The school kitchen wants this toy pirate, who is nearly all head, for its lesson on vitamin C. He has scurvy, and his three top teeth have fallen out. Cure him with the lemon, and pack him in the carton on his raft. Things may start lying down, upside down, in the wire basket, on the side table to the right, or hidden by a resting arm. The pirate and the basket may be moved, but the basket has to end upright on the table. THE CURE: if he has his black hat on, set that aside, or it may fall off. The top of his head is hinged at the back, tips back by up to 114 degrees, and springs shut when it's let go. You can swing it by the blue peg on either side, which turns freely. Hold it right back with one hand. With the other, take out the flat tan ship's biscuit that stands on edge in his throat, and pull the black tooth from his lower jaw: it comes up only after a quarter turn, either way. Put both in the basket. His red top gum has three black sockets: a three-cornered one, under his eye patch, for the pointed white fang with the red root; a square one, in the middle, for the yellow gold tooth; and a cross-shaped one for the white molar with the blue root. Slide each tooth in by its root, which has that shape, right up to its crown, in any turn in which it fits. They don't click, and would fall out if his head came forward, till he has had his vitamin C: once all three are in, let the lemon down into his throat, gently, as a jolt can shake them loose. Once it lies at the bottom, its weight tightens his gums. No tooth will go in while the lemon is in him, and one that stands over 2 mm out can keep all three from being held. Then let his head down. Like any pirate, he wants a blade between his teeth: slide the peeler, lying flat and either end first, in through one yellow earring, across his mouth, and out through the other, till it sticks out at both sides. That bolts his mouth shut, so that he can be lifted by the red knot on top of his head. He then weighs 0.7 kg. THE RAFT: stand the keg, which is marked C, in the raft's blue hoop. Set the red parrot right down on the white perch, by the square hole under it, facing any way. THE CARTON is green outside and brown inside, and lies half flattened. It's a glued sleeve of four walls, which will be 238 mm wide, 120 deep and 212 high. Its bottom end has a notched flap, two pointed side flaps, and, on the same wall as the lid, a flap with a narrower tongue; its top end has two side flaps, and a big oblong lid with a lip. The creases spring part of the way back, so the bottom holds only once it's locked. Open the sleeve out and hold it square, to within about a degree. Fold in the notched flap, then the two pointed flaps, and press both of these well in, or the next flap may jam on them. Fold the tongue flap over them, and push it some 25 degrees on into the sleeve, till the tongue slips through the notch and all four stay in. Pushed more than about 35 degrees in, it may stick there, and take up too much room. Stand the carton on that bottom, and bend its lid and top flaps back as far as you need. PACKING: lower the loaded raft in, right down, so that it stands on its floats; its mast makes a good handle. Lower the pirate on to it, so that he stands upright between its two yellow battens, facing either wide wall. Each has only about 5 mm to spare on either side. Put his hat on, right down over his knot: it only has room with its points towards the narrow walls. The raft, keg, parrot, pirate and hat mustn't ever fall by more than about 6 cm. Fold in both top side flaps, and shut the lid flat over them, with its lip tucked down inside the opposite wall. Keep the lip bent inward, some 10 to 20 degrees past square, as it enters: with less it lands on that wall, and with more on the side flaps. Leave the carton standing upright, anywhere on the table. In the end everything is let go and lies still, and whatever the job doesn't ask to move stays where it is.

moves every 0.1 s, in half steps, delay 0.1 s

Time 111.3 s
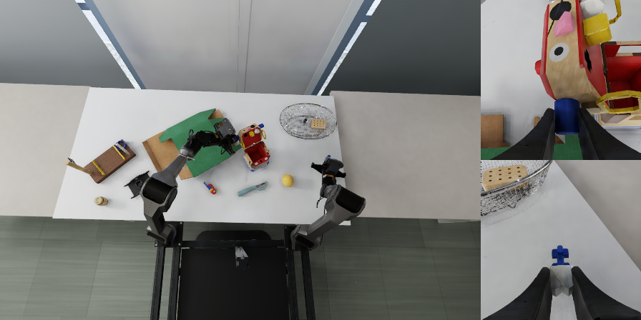C571 R615763345527552581595497469017 L499739361563569535548501412020

R444464500495490497490
R440460501495490497490
R429456500493486498490
R444462500495490497490
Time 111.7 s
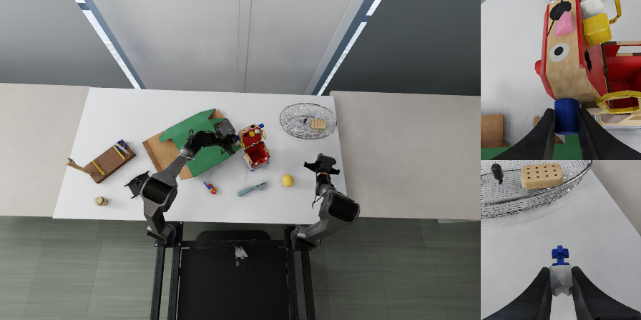C571 R602758345520557580598495479017 L499739361563569535548501412020

R442464501496488499490
R438460502498488499490
R426454503498484499490
R443458504499488498490
